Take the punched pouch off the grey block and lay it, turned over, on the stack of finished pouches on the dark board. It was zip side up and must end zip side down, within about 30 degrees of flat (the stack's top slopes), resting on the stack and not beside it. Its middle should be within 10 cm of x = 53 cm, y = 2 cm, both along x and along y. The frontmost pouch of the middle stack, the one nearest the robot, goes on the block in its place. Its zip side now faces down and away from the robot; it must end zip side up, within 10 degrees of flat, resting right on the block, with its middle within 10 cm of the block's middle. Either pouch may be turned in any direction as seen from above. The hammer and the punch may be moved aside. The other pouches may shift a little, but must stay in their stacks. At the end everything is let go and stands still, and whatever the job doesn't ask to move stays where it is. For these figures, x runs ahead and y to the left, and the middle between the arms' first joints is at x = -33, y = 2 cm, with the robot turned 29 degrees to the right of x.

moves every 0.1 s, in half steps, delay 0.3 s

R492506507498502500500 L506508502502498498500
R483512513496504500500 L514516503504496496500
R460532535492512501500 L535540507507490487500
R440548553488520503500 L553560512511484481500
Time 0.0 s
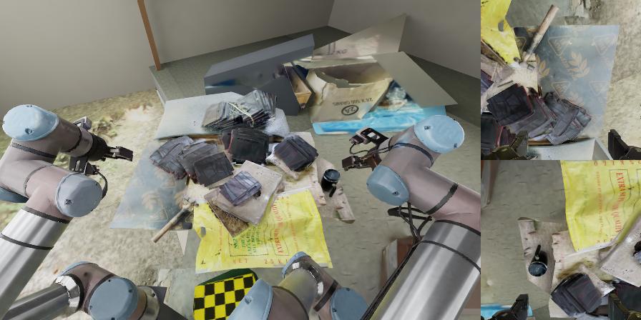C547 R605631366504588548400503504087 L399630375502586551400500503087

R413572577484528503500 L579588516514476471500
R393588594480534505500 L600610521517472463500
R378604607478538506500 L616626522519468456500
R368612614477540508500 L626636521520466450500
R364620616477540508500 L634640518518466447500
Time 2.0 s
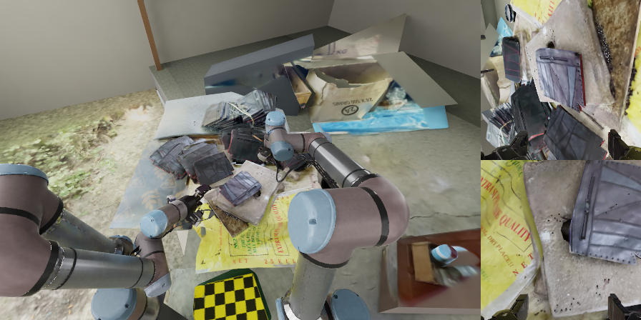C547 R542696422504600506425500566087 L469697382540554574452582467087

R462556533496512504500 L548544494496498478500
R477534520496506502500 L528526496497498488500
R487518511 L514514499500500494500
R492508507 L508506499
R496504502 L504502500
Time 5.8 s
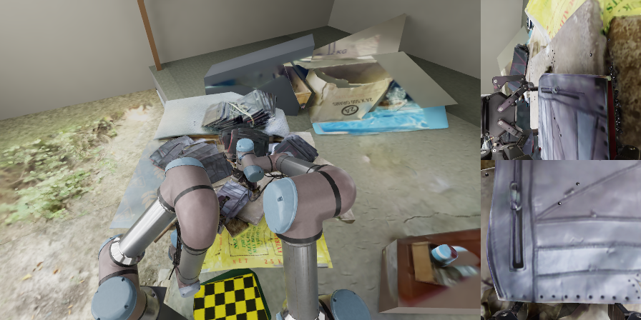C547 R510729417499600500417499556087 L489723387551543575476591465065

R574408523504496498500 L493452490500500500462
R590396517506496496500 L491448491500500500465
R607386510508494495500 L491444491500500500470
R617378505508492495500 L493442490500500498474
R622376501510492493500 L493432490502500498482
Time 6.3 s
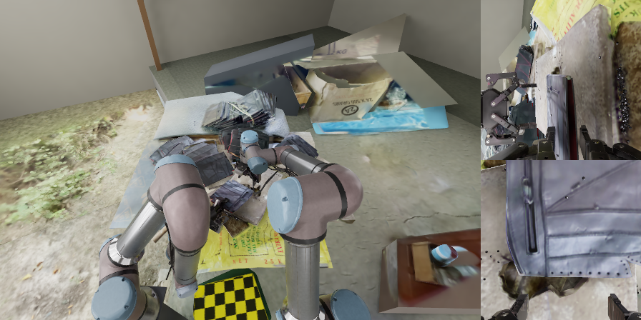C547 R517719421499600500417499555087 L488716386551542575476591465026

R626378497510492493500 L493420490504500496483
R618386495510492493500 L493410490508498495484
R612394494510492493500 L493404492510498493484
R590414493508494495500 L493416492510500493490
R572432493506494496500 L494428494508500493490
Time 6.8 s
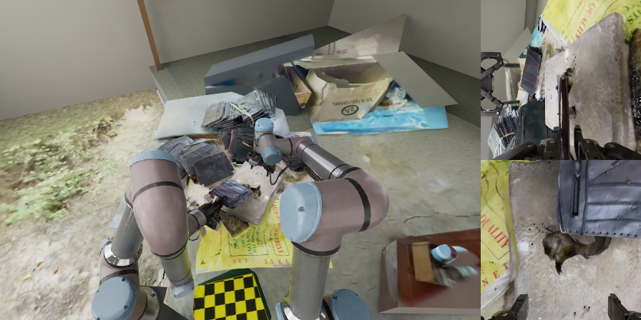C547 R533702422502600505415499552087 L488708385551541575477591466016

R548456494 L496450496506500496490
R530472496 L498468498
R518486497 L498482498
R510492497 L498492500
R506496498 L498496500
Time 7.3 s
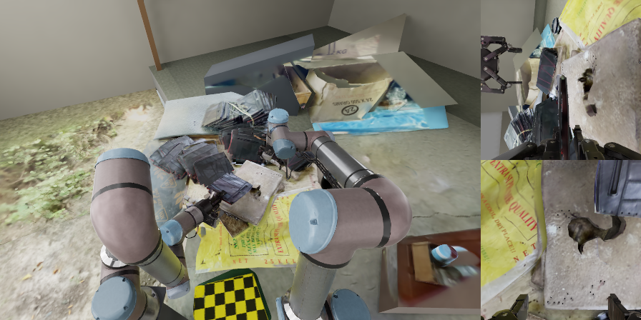C547 R546690422504600508413499549087 L487695384552536577480593470016

R504498498
hold
hold
hold
hold
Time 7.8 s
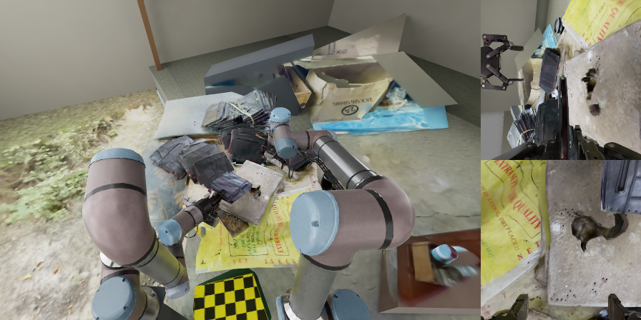C547 R547689422504600509413499549087 L487694384552536577480593470016

L492494505496498494490
L483486511493494488490
L456468527484488467490
L431450543476480450490
L399434566465472426490
L372420584455464407490
L353422599446460394490
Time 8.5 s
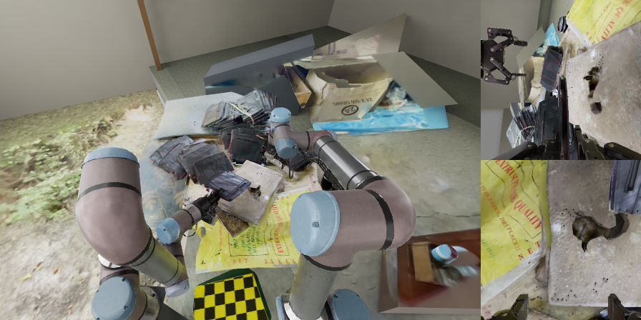C547 R547689421504600509413500549087 L483692386552535578488593466016

L339430608439458386490
L332440613435458380490
L328450617431458379490
L326458619429460377490
L326468621427460377490
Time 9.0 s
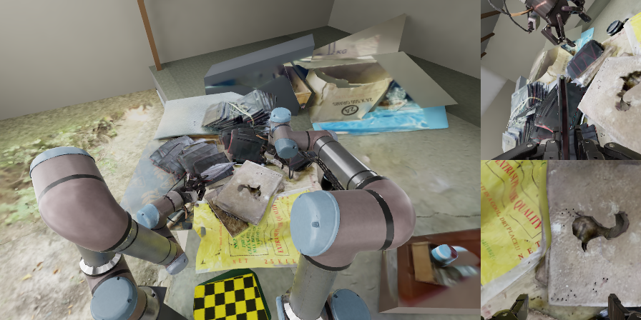C547 R547689421504600509413500549087 L465683398553529580536577448016

L329476625425460377490
L329484627425460377490
L333496631423460377490
L335506632421462379490
L340518636419460380490
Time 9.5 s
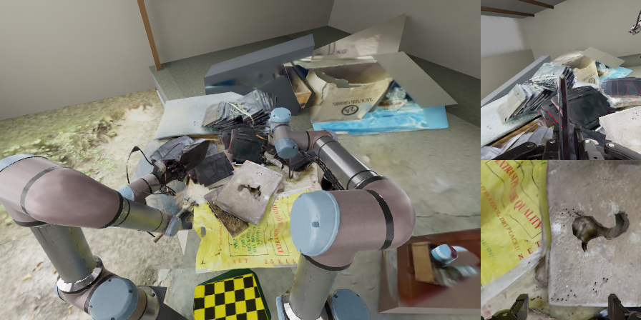C547 R547689421504600509413500549087 L437676418553525581582509444016

L342528638417460382490
L344542642419460386490
L344552644420460390490
L352578639427462401490
L361598633434466415490
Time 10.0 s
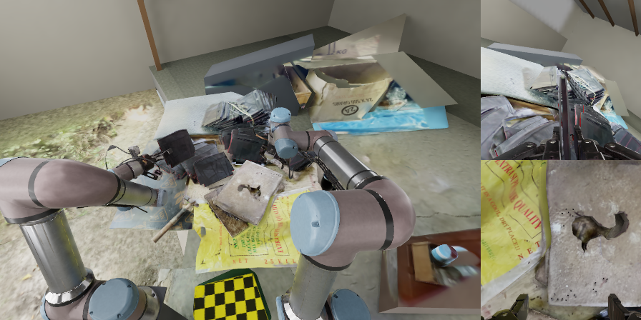C547 R547689422504600509413500549087 L413678439552527581574438473016

L382616615445472434490
L403626597456478449490
L429610571467484466514
L450592552478490478514
L472576534485494489530
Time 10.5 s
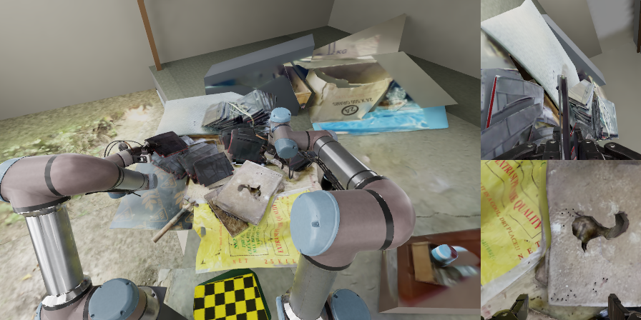C547 R547689422504600509413500549087 L394690457551531580542410508016

L488566523490496495530
L501562516490498501540
L509560515490500503532
L515558513490500505535
L519554513490500505533
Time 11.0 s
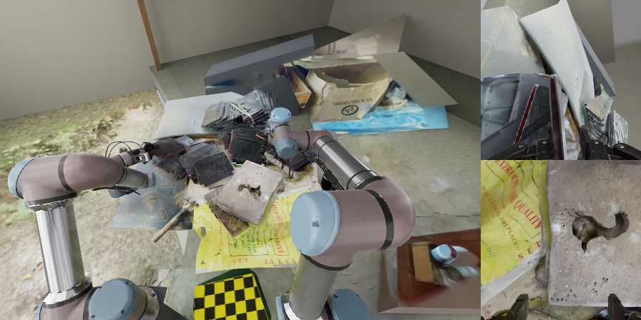C547 R547689422504600509413500549087 L387704465550535579531407522044

L517546511492500505527
L513538507494500504525
L508530505496500502511
L506522504498500502508
L504516502
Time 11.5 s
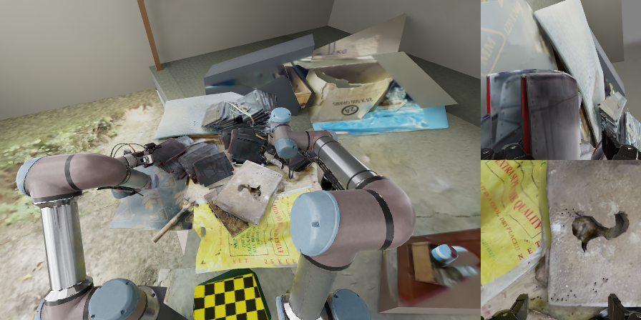C547 R547689422504600509413500549087 L388711466549540578533409526078

L502510502
L502506502
L502504502
L502504502
hold
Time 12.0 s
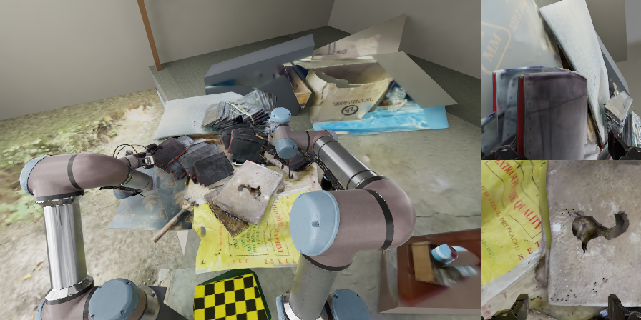C547 R547689422504600509413500549087 L389714466548541577533410527087

hold
L493500488
L484500477
L466496446
L450490419
L446452416490504505500
L446420418481506511500
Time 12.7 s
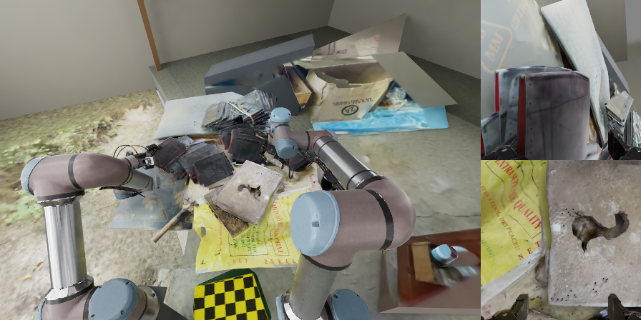C547 R547689422504600509413500549087 L389715466548541577534410527087

L483394437468526522495
L503404454468530522495
L536398465462546529495
L540414475468544522490
L590420491468570526490
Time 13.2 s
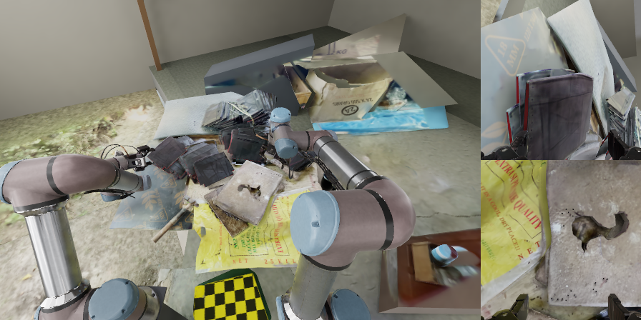C547 R547689422504600509413500549087 L382706455550551570541415533087

L633428504468594528491
L671444513472618530483
L698458518476634530487
L716472516484648527484
L726490515488658527485
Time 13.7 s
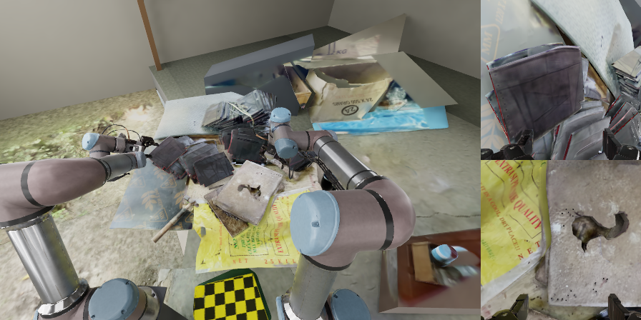C547 R547689422504600509413500549087 L394695454559569541563428529074

L734502517492666525485
L738510517495668520487
L736524515497664518491
L730536515499656516492
L699562511501630514500
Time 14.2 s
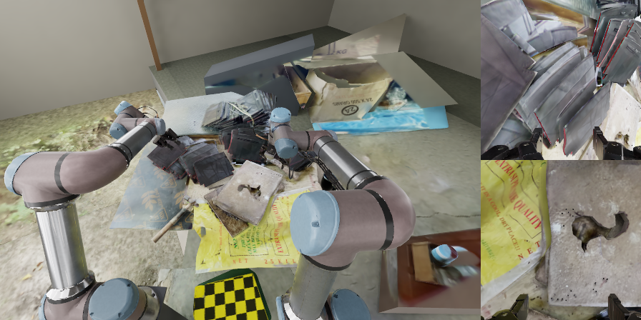C547 R547689422504600509413500549087 L424693458560580490577440480058

L669584510501608510500
L625584505501576508500
L590576503500554504500
L554552502500532502500
L532532500500518502500
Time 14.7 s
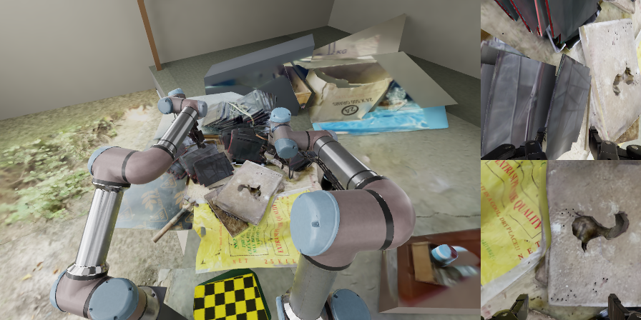C547 R547689422504600509413500549087 L455702461533584456549445432050

L516516499500510500500
L506508500
hold
hold
hold
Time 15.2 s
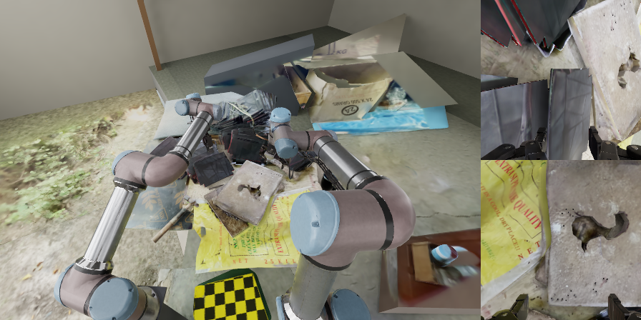C547 R547689422504600509413500549087 L462708462526584452540446426050

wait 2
L500510496500498502500
L500520494
L499538492500496504492
L501546492500496504492
L501552492500496504490
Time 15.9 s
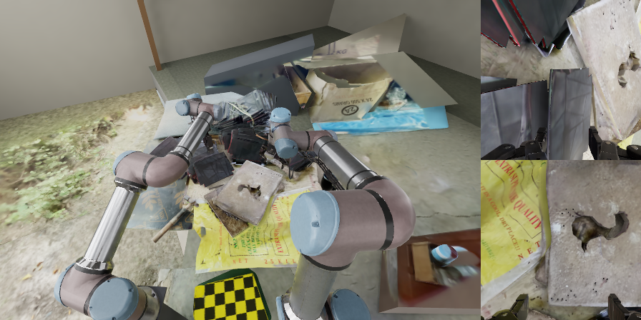C547 R547689422504600509413500549087 L462709462525584452539446426050

L502554494
L500548496502498502494
L500544498502500500495
L498532502502500500494
L496520506500500500494
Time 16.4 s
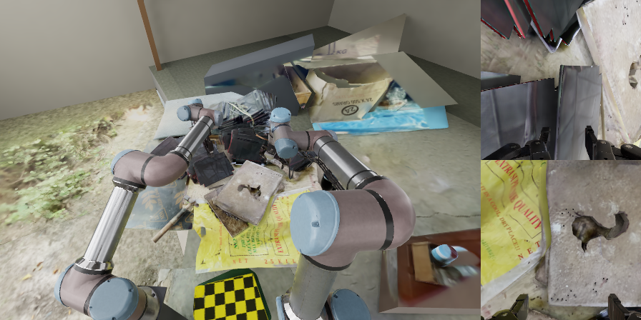C547 R547689422504600509413500549087 L462717460524584452542446427041

L497512508500500500463
L495508508500500500463
L494506506500500500466
L496504504500500500466
L496486502500500500477
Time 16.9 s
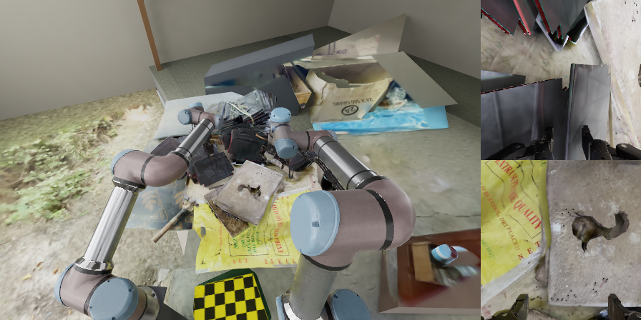C547 R547689422504600509413500549087 L462721461524584452542447427034

L498470502500500500477
L498442500500500500477
L500418500
L500414500
L500416500
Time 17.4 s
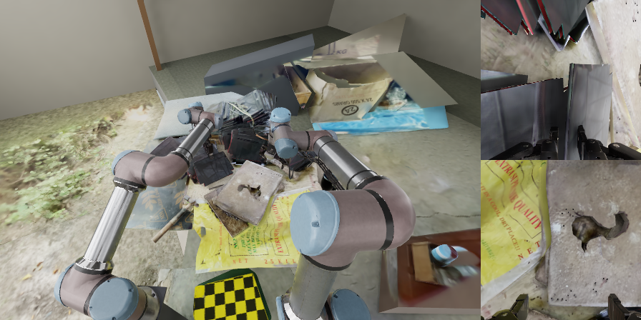C547 R547689422504600509413500549087 L461719461524584452542446426023

L500438500
L500460500
L500478500
L500488500
L500494500
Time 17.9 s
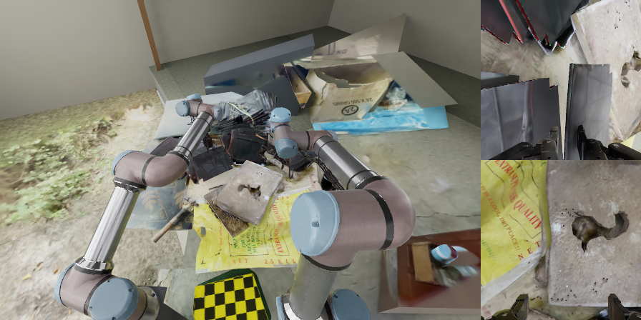C547 R547689422504600509413500549087 L461709461524584452542446426023

hold
hold
hold
hold
hold
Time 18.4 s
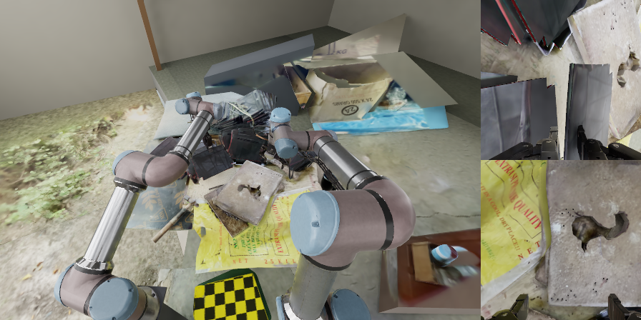C547 R547689422504600509413500549087 L461707461524584452542446426023

L503492492502500502490
L507482483506500502490
L517452461514506505490
L528422442523510508490
L540396413535518513490
L550376392545526519490
L562376367562534524490
L571380350574542527490
L580406340592552525490
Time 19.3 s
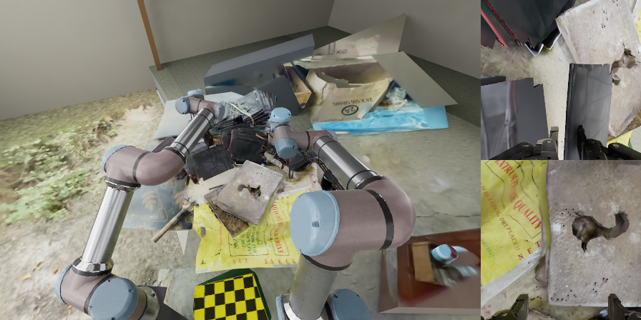C547 R547689422504600509413500549087 L465697454518590461540456419023

L588430333604562524490
L595452341614570518490
L597466346619576511490
L602476360622578501490
L607480368624580493490
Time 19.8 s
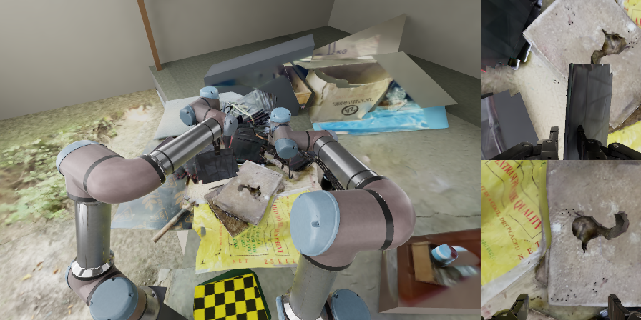C547 R547689422504600509413500549087 L478682432500600501518501402022

L620498387621574481490
L594502415593556481490
L605518428589552477490
L584518446567540479490
L597544459566538477490
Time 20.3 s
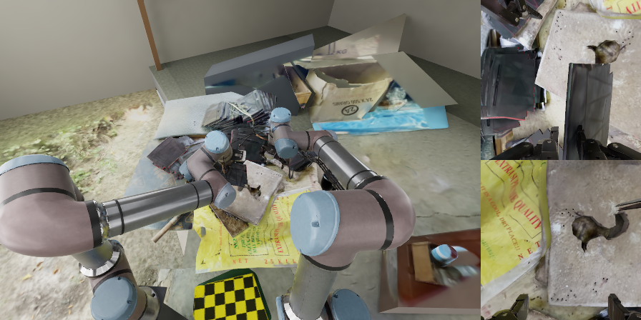C547 R547689422504600509413500549087 L493680415511584553484554417022

L572540471549528482490
L588562475553528478490
L567552483539522483490
L561568489539518481490
L550582494539512481490
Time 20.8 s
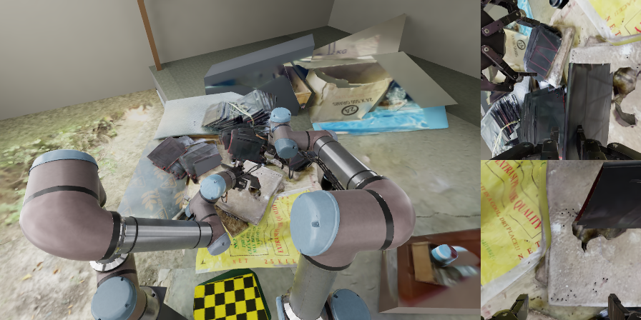C547 R547689422504600509413500549087 L509685407535555576477584450021

L534580500533508484490
L522576500527504486490
L510552501517502491490
L504534502510502493490
L500518498504500498514
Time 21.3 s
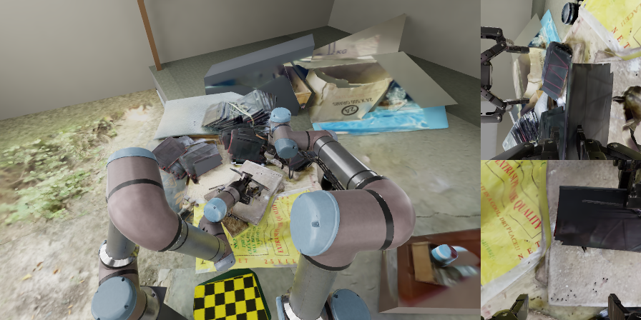C547 R547689422504600509413500549087 L517696406545536582482593469021

L500506496502500498512
L495508490498500500528
L493514484496500502528
L488526479492500505539
L488536477492500505531
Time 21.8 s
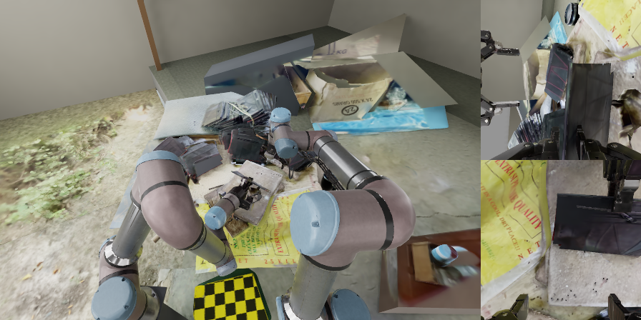C547 R547689422504600509413500549087 L518700406546531583484595473023

L489548481490500505530
L491558487490500507528
L493568490488500507525
L495572492488500507524
L498568494490500505513
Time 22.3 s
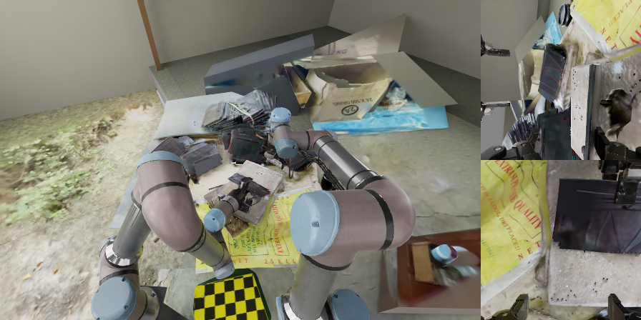C547 R547689422504600509413500549087 L516705404546535582483594469064

L498564496492500505512
L498552496494500504500
L498542498
L500528498
L500516500
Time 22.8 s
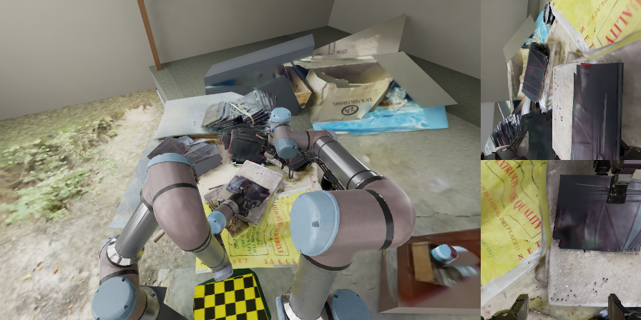C547 R547689422504600509413500549087 L516715403545541580480591465087

L500508500
hold
hold
hold
L493500488
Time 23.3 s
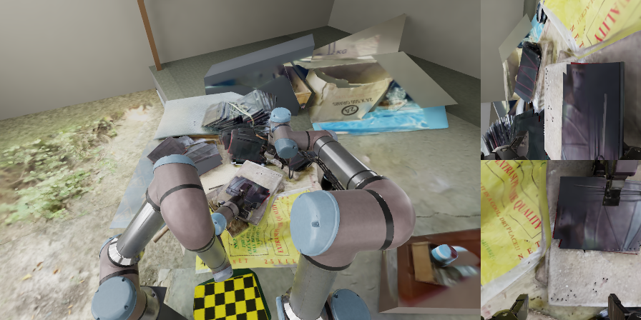C547 R547689422504600509413500549087 L516719402544542579479591464087

L488500475
L472498448
L458496425
L449468411
L447442406
L452406417
L459378431
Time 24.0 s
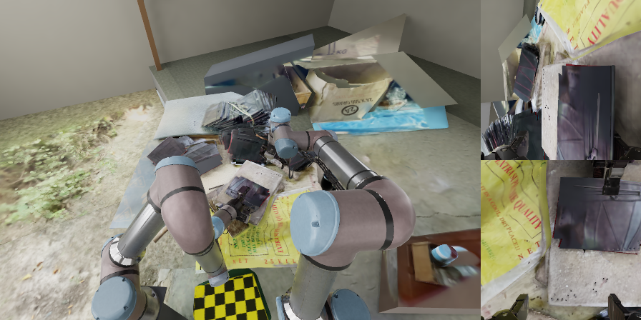C547 R547689422504600509413500549087 L512719396544542579479591464087

L470386452
L478400468
L487432481
L491458491
L496478494
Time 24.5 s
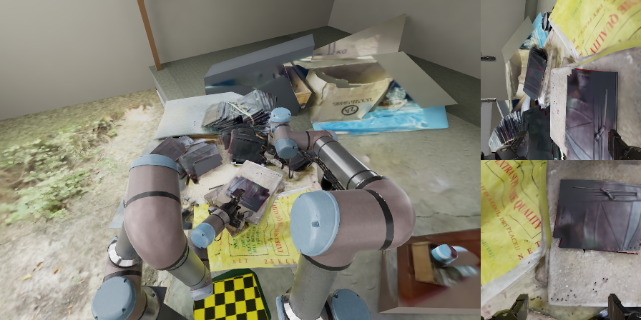C547 R547689422504600509413500549087 L507705386544542579479591464087

L496488498
L498494498
L498496498
hold
hold
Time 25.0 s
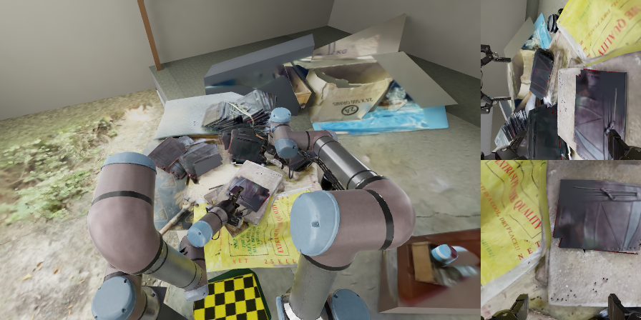C547 R547689422504600509413500549087 L505699384544542579479591464087

hold
hold
hold
hold
hold
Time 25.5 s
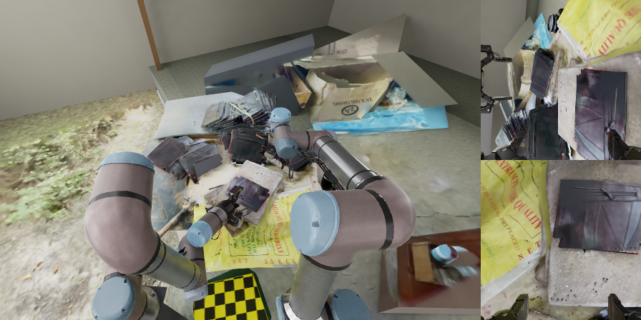C547 R547689422504600509413500549087 L505698384544542579479591464087

hold
hold
hold
hold
hold
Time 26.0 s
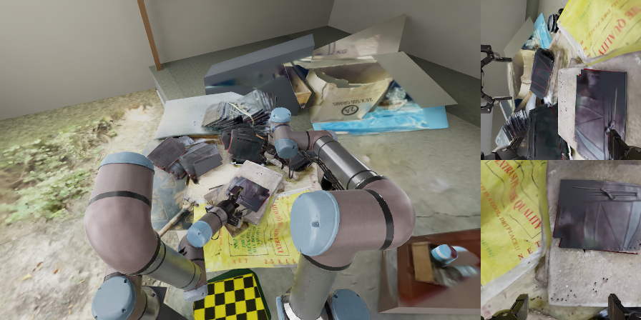C547 R547689422504600509413500549087 L505698384544542579479591464087

hold
hold
hold
hold
hold
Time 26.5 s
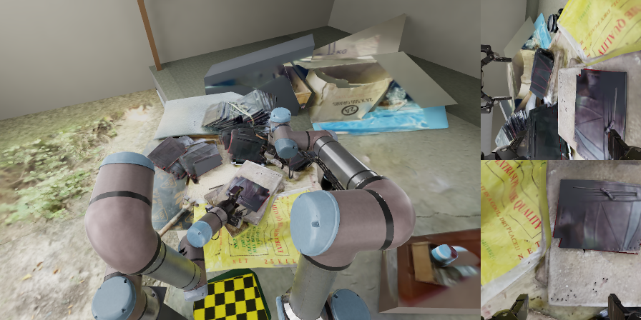C547 R547689422504600509413500549087 L505699384544542579479591464087

done
